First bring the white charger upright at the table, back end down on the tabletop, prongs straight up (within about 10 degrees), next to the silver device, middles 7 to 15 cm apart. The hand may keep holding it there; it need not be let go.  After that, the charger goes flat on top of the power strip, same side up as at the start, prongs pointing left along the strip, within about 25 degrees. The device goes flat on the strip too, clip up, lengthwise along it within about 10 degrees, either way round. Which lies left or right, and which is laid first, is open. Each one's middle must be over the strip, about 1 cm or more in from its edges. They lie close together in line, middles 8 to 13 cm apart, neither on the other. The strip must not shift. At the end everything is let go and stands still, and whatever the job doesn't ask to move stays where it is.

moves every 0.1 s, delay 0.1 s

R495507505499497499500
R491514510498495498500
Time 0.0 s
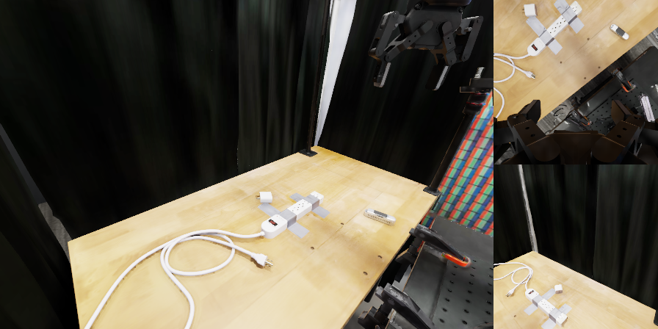C527 R568511347497600501600503497085

R481529522495486494500
R472543532492479491500
R462557542489470487500
R454568550486464485500
R449576555484460483494
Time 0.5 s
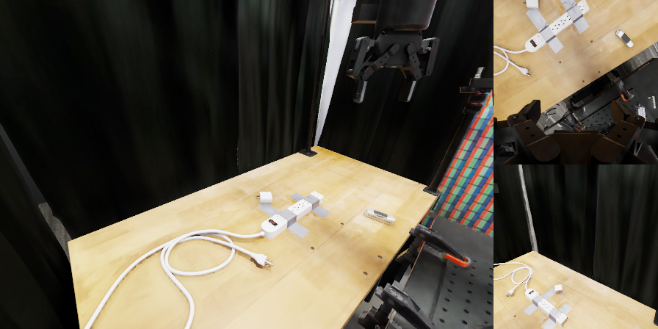C527 R562520354504600496599496513085

R446580558483457482494
R445583559483456482493
R445584560483455482490
R445585560483455482500
R445585561483455481500
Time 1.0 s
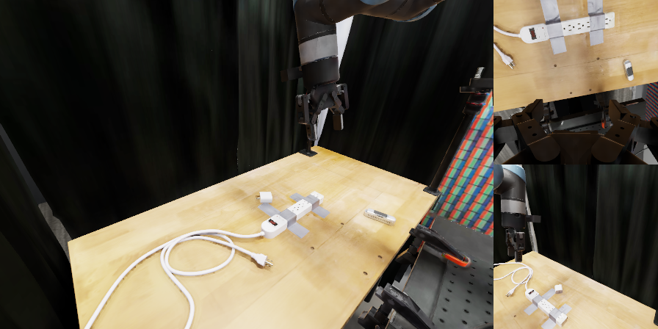C527 R546543372526595486582485555079

R445585561483455481500
R445585560482455481500
R447586559482455481500
R448587558482456481500
R454584553483458482500
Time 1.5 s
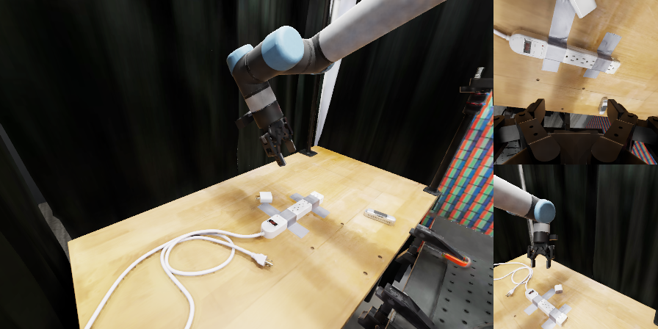C527 R530567391550585488545486588075

R459582548485461483500
R470574538487467486500
R478567530489472488500
R488554519491479491500
R494543511494485493500
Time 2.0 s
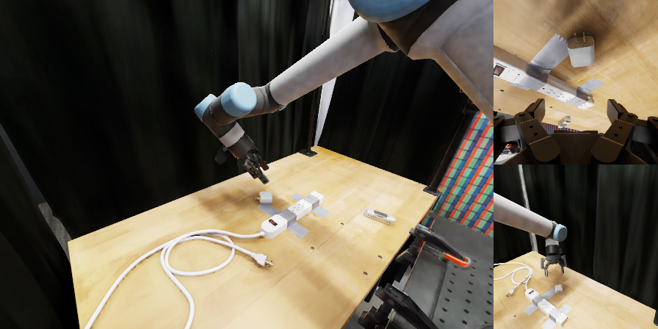C527 R519590405566575499507496600075

R498529505496491496500
R500518502498495497500
R500510500499497498500
R500506499
R500504499
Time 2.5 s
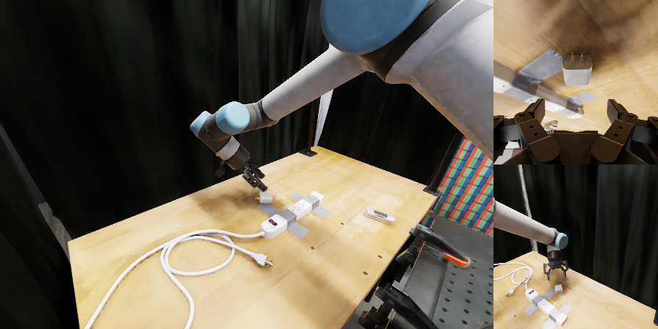C527 R518598407569572502497499600075

R500503499
R500502499
hold
hold
hold
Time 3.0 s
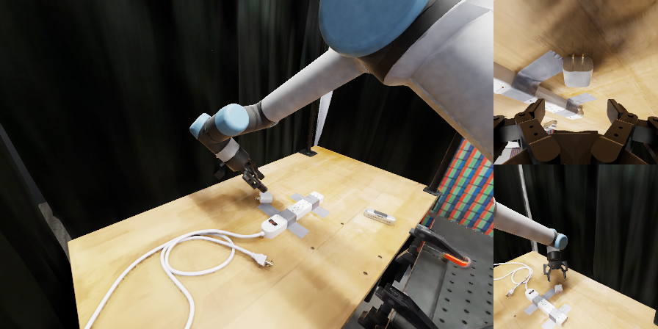C527 R518599407570572503496500600075

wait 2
R502510501
R504520501500501501500
R506533502
R509542502499502500500
R509539502
R508534502
R506523501500501500487
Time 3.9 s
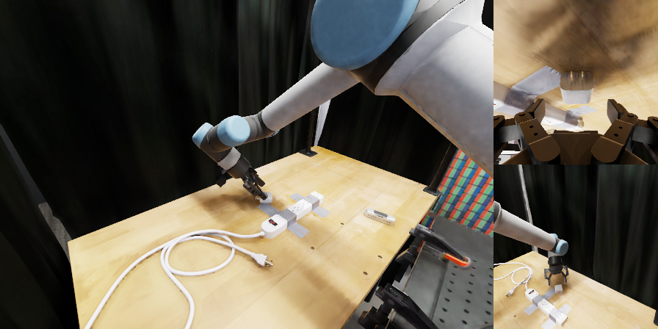C527 R519608407570572502497500600075

R505514501500501500487
R503507501500500500477
R503503500500500500477
R503501500500500500460
R503500500500500500460
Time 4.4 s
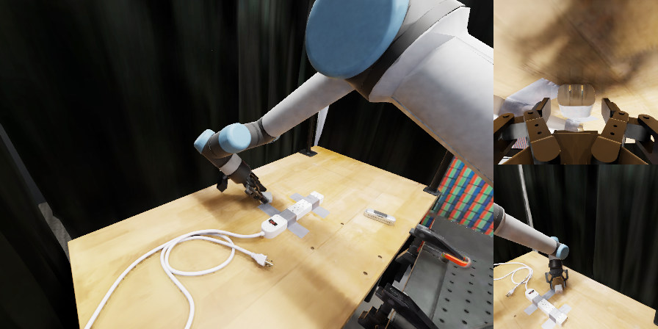C527 R520612407570572502497500600057

R502499500500501500460
R502498501500501500460
R501490501500501500461
R501483501500500500460
R501474501500500500460
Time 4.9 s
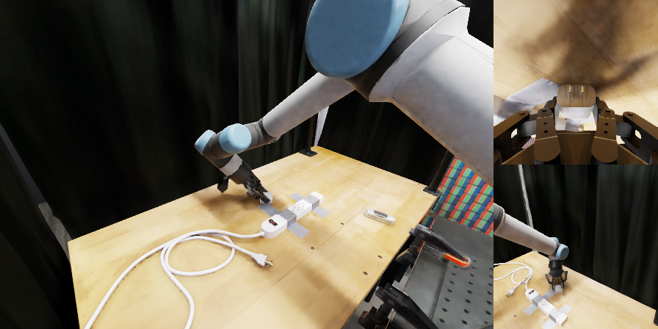C527 R520612407570572502497500600040

R500466501
R500467501
R500470501
R500477501
R500484501
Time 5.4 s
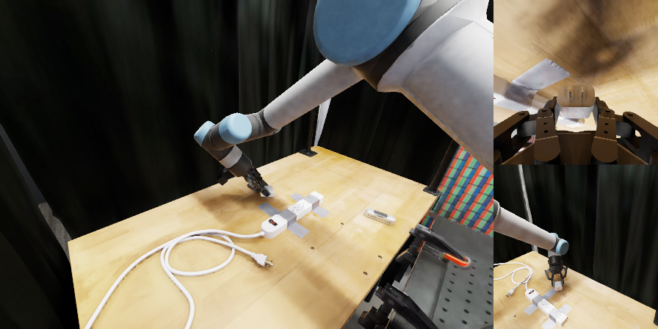C527 R520604407570571501497501600040

R500489501
R500493501
R500495501
R500496501
R500497501
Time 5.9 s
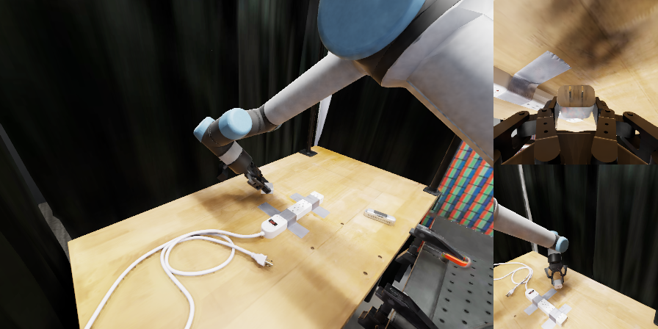C527 R520602407570572502497500600040

hold
hold
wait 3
R507496500499500504490
R514490500499499508490
R530483500497497518490
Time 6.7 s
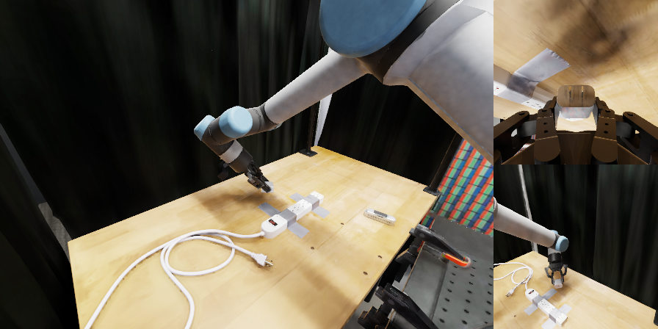C527 R521600407569572502497500600040

R545478501495496527490
R562479501493494538490
R576481501492493545490
R585486500491492550490
R590490500491491553490
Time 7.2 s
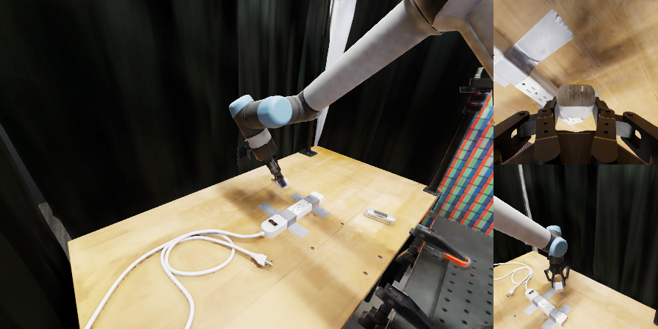C527 R535595408545589498493506600040

R593493499492491555490
R594495500492490555490
R594496500492491556490
R594496500492491556490
R591502500492492555490
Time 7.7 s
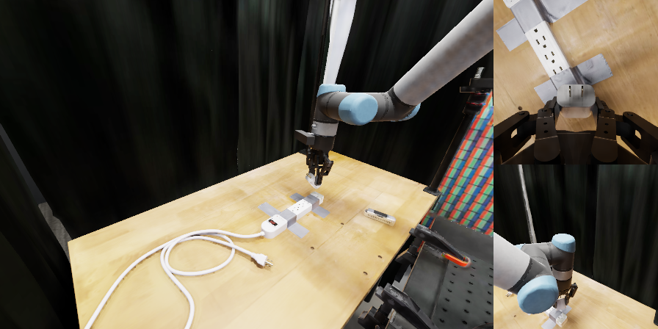C527 R564594408491599489480509597040

R588508501493493554490
R574521501494494549490
R560533501494495543490
R541538501496497533490
R527540501497498523490
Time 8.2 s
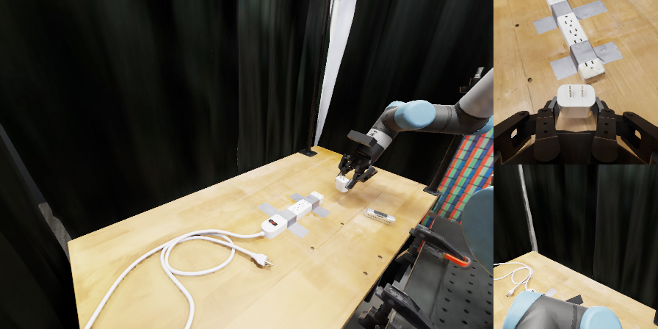C527 R588598407444580478468504595040

R516535501498499515490
R508530501499499508490
R504523501499500504490
R502518501
R501514501
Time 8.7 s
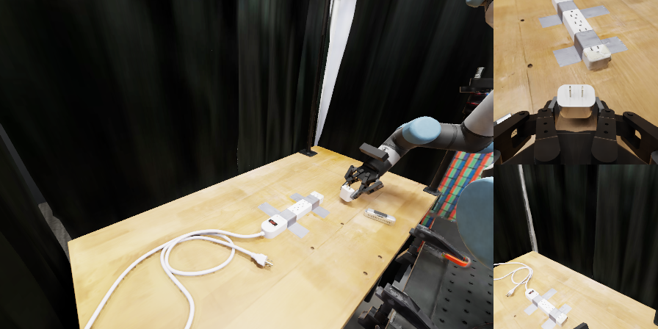C527 R593607407433570476466500594040

R500511501
R500509501
R500507501
R500507501
R500506501
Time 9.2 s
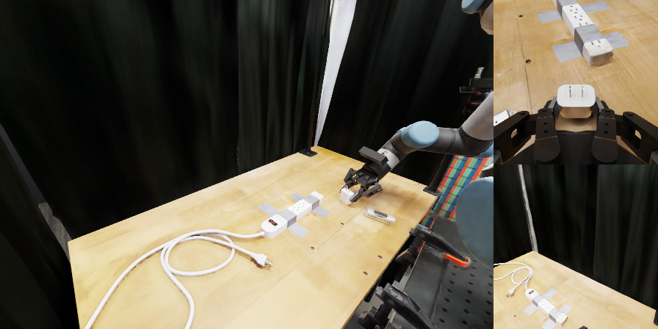C527 R594610407433570476467501594040

R500505501
R499504501
R499503501
R499503501
hold
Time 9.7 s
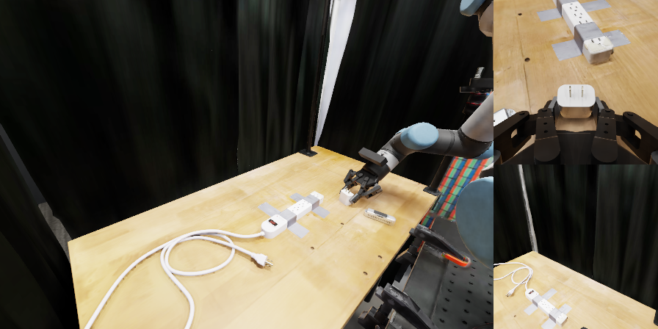C527 R593611408433570476467500594040

hold
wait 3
R500492499501499499490
R500482499501499498490
R494465496507497489490
R487450493511495480490
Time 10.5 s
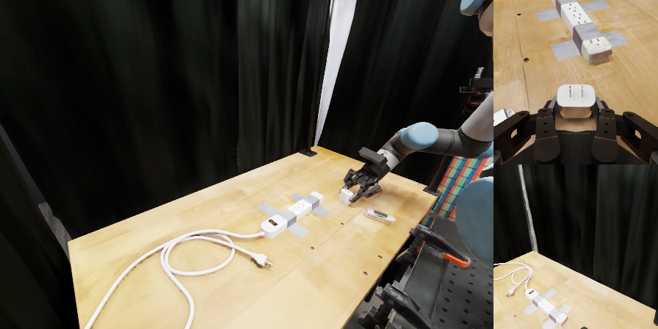C527 R594610408433570476467500594040

R470446485518494469490
R455446478522492461490
R440457472526491456490
R430467467528491453490
R424477465529491452490
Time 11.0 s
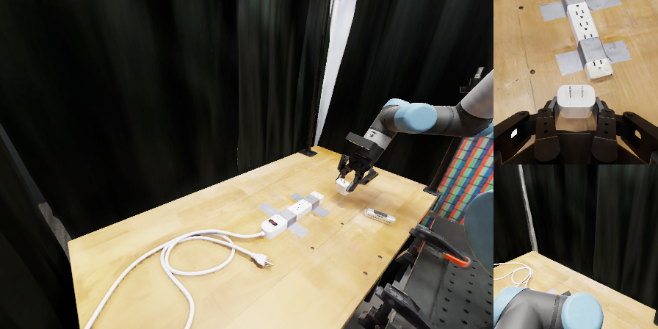C527 R584597404460591486459496591040

R421484463530491452490
R419487463530491452490
R418488462531490452490
R418491462530490452490
R419494463530490453490
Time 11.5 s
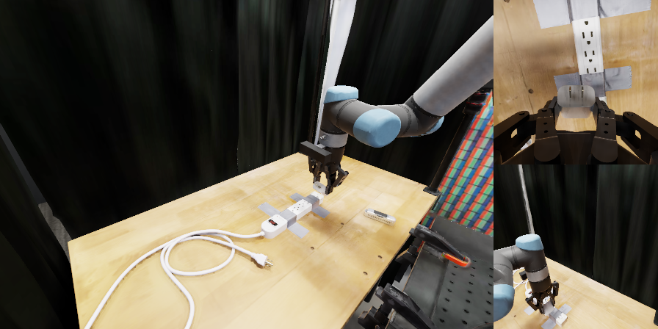C527 R561593393511599512447496585040

R426503467528491457490
R434512471525491461490
R449521477519493470490
R462528483514494478490
R476528488509496486490
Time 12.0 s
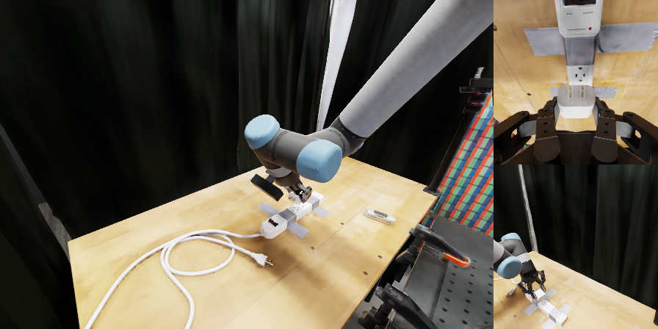C527 R541595384548579538439499579040

R485527493505498492490
R492522496503499496490
R496518497
R498513498
R499510499
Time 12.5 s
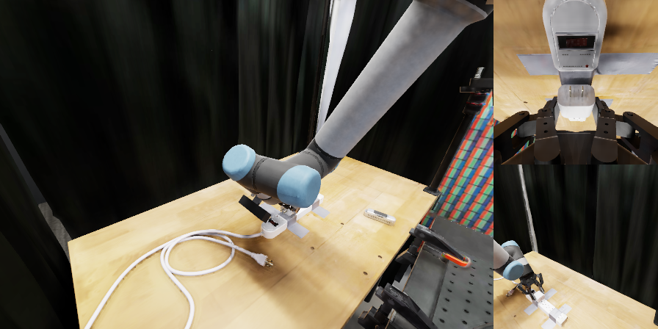C527 R536603382554572543437500578040

R499506499
R499503499
hold
R499501499
R499501498
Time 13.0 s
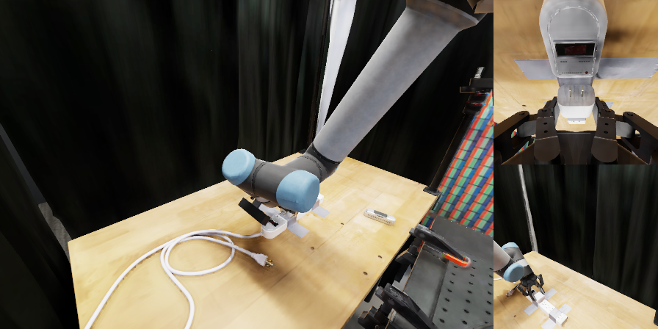C527 R536604382554572544437500578040

R499501498
R499501498
R500501498
R500501498
R500501498
R500501498
R500501498
R500501498
R500501498499499500527
R500501498499499500527
R500499498499499500527
R500498498500500500527
R501488498500500500523
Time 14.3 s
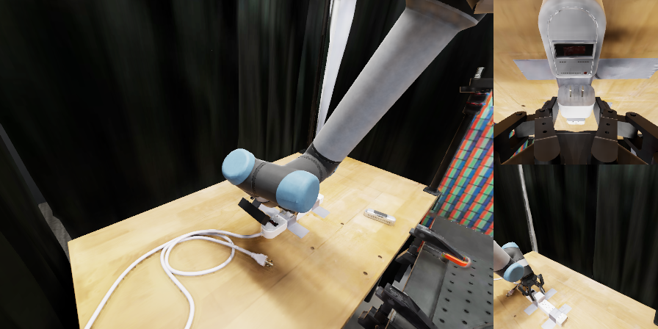C527 R536604383554572544437500577051

R501477498500500500507
R511456498500506504500
R521438499500512508500
R548439500499524516500
R572444500499534522500
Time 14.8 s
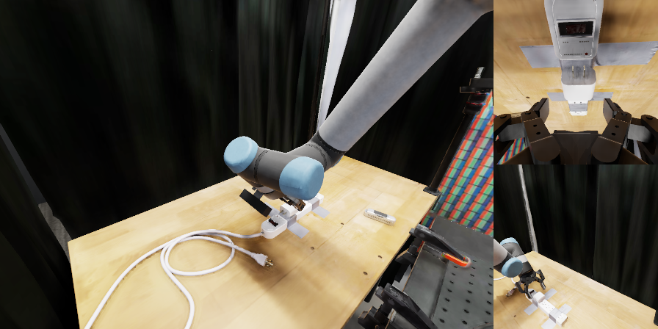C527 R538596382553574542440498580066

R593462501499542527500
R607477500499547530500
R614489500499549532500
R617497500499550533500
R618501500500550533493
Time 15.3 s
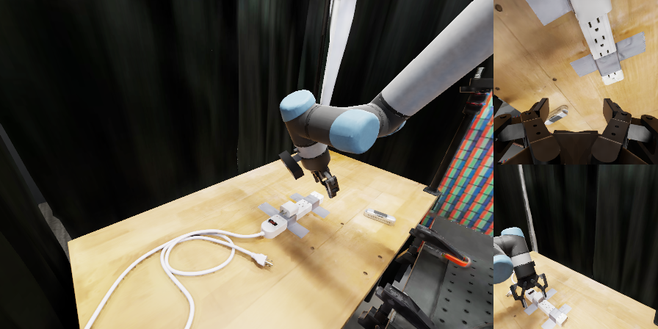C527 R565586383544588519480489597066

R618503501500551533493
R610510501500548531490
R602516501500546530490
R581526500500539526495
R561535500500534522500
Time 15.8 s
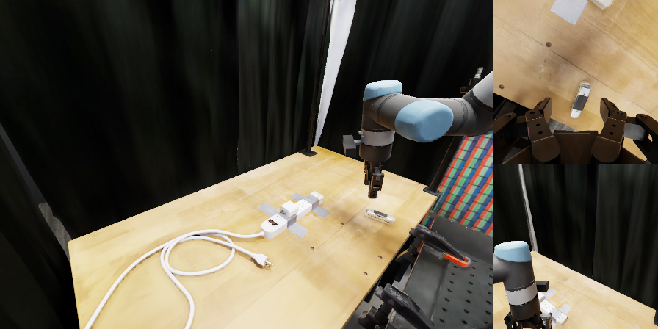C527 R599588384518598502534492594058

R539535499500525516500
R523533499500518512500
R512523498500511507500
R505515498500506504500
R502508498500503502500
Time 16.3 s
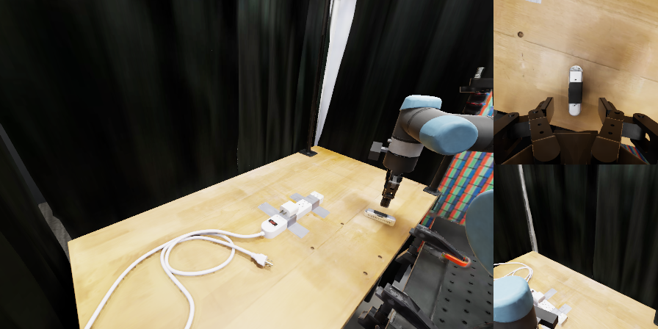C527 R611598385501600500557499582055

R501504497
R500502497
R500501497
R500501498
hold
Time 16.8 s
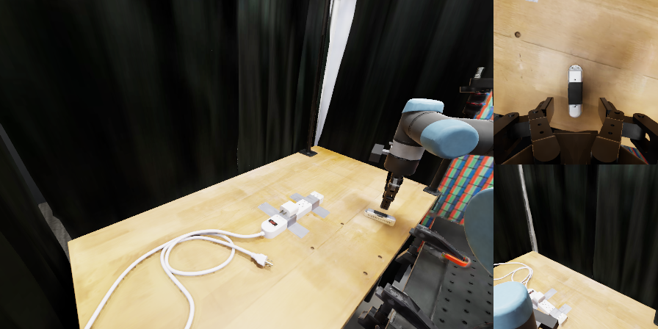C527 R611599384500600500559500581055

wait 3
R500510500
R500521500
R500533500
R500542500
R500539500
R500533500
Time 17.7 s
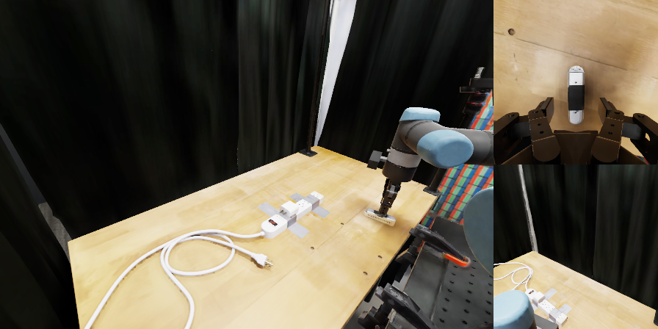C527 R611606384500600500559500581055

R500522500500499500489
R500513500500499500489
R500506500500499500479
R500502501500500500479
R500500501500500500460
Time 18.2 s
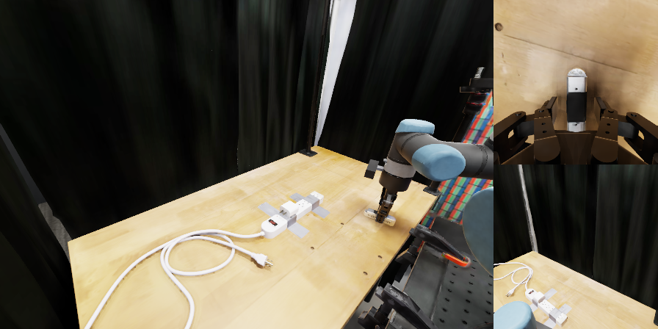C527 R611612384500600500558500581044

R500499501500500500460
R500498501500500500466
R500498501500500500467
R500490501500500500478
R500483501500500500478
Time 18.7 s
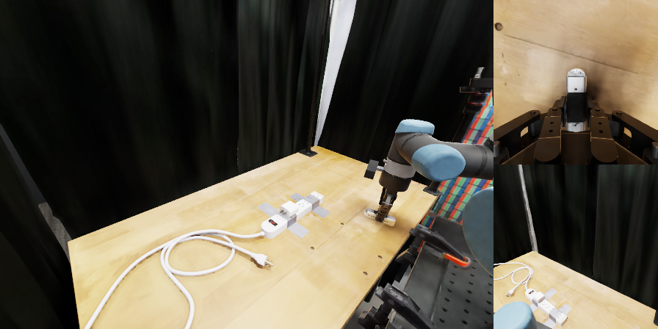C527 R611613384500600499558500581022

R500474501501500500478
R500467501
R500469501
R500472500
R500481500
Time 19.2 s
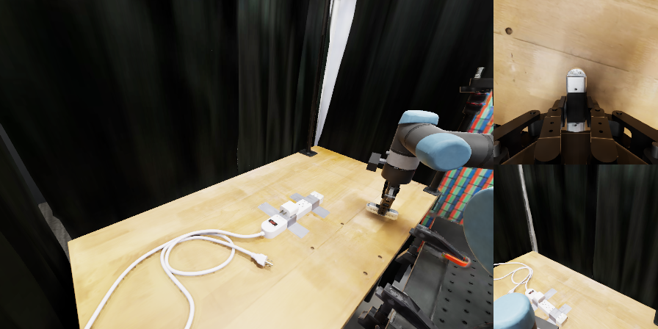C527 R611606384500600500558500581022

R500488500
R500493500
R500496500
R500497500
hold
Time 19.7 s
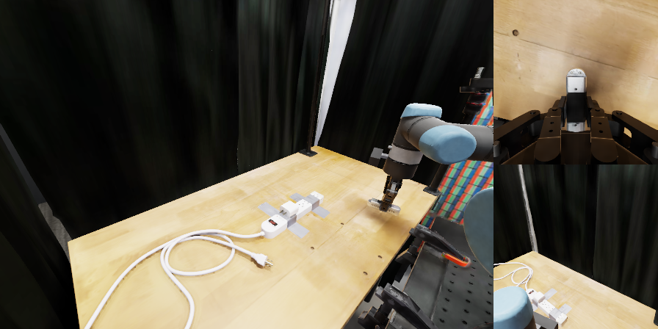C527 R611602384500600500558500581022

hold
hold
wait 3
R495495501499496500490
R489489502499492500490
R475481506500482500490
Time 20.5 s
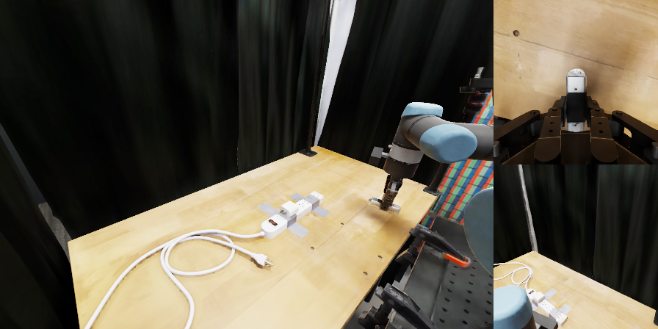C527 R611601384500600500558500582022

R462475510500473500490
R446474514500462500490
R433475517500454500490
R423480519500449500490
R417484520500446500490
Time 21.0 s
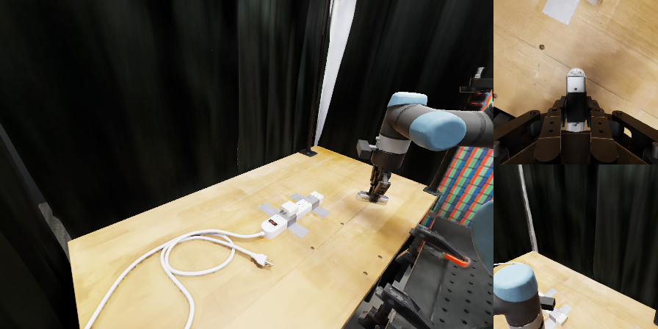C527 R599595387500600499531501595022

R414488520501445500490
R412491520500445500490
R414497520500446500490
R416502519500447500490
R426513516500452500490
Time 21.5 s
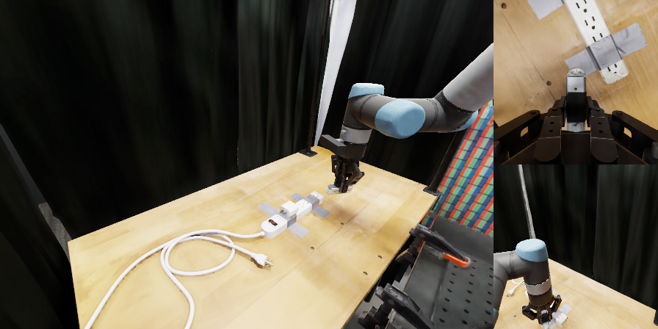C527 R574591393500600500476500597022

R436522514500458500490
R452529510500469500490
R466533507500478500490
R478531505500487500490
R487528503500493500490
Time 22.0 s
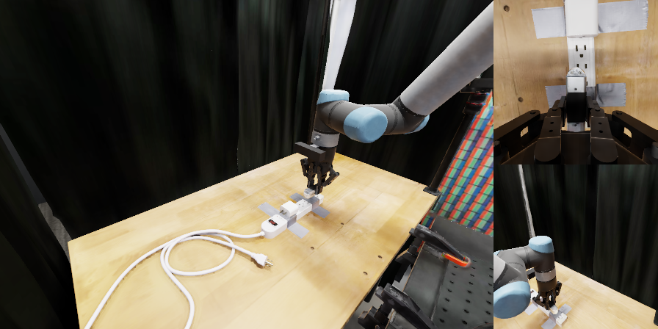C527 R557597397500600500440500580022

R492522502500496500490
R495518501
R497514501
R497511501
R498507501
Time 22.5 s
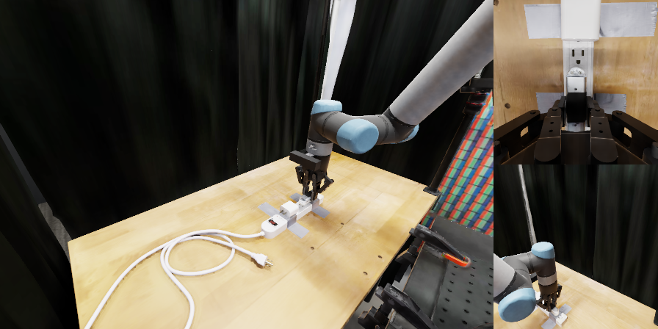C527 R555604397500600500437500577022

R498505501
R498503500
R498502500
R498502500
R498501500
hold
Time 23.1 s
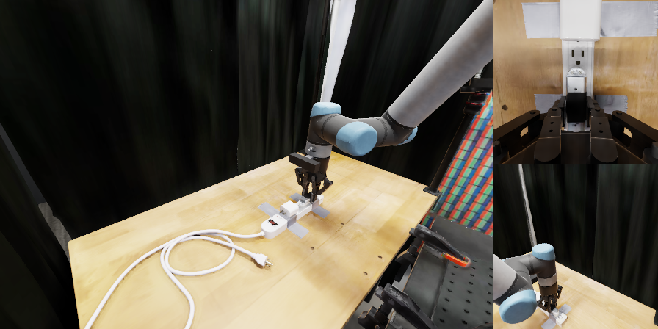C527 R555605397500600500437500577022

hold
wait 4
R501500500500501500526
R501499500500501500526
R501498500500501500526
R501497500500500500526
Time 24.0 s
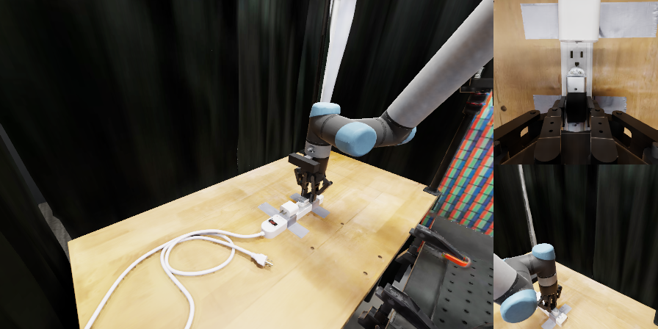C527 R554605397500600500437500577026

R501486500500500500518
R501475500
R500455501500500500515
R500437501500500500515
R500430501500500500533
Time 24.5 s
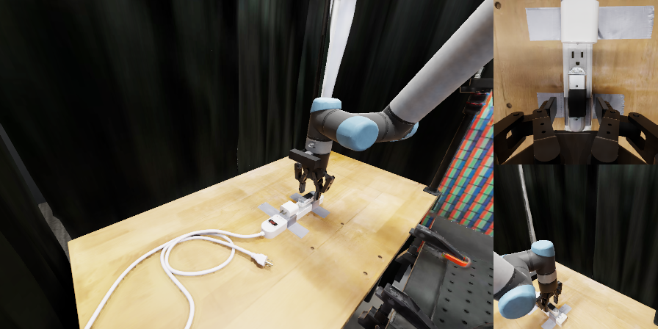C527 R555600397500600499437500577048

R500428501501500500533
R501439501501500500524
R501451501501500500522
R501467501501500500508
R500479501
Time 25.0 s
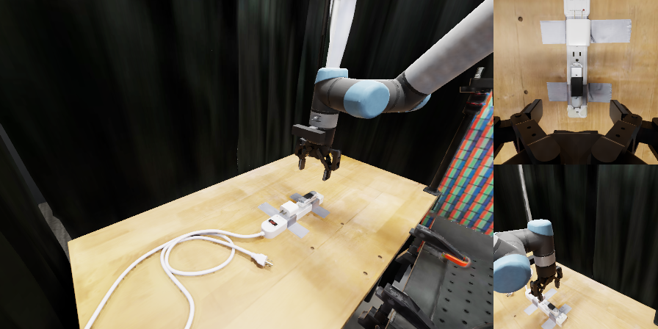C527 R555582397500600500437500577083

R500488501
R500493501
R500496501
R500497501
R500497500
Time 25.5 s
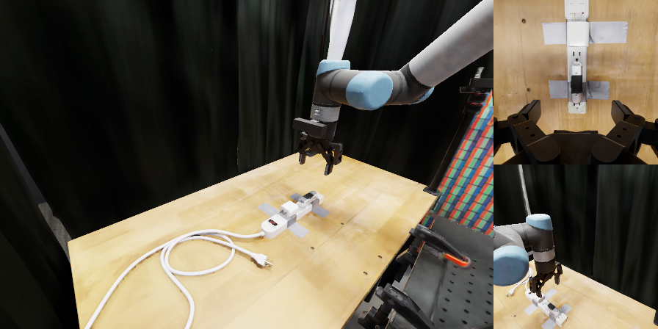C527 R555578397500600500437500578085

R500498500
hold
hold
hold
hold
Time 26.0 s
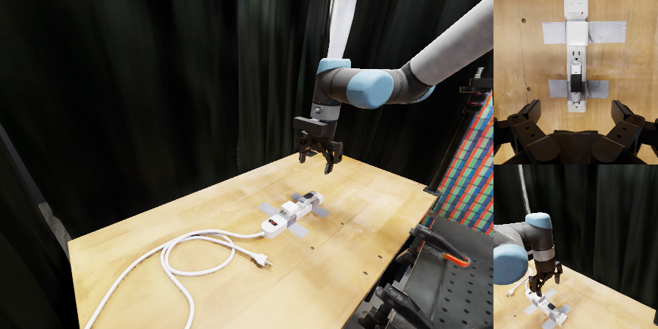C527 R555577398500600500437500578085

hold
hold
hold
hold
hold
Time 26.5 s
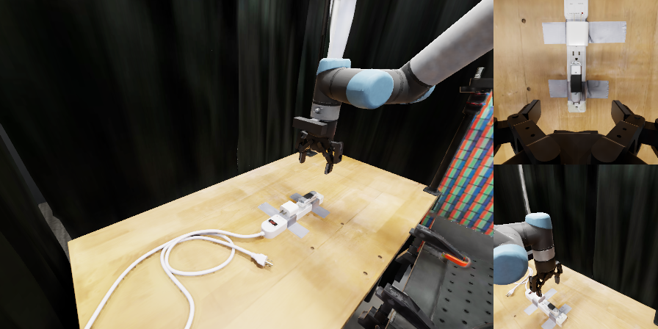C527 R555577398500600500437500578085

hold
hold
hold
hold
hold
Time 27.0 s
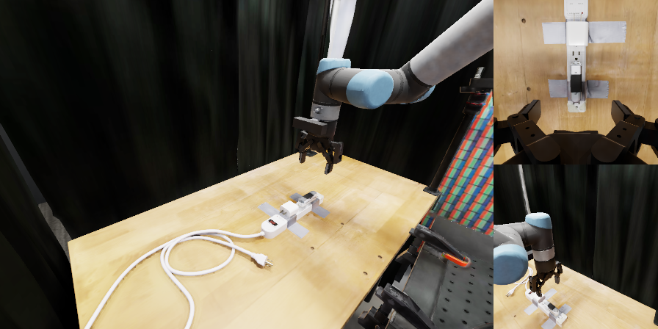C527 R555577398500600500437500578085

done
